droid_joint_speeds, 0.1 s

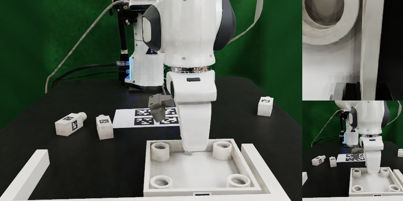R joints -1 29 6 -138 -12 167 -28, 474 55 24, 0 0 -100, -100 4 0, 6. Camera 991 -19 283, -95 1 -31, 2 100 -3

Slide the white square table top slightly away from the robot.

[0.00, 0.00, 0.00, 0.00, 0.00, 0.00, -0.01, 0.73]
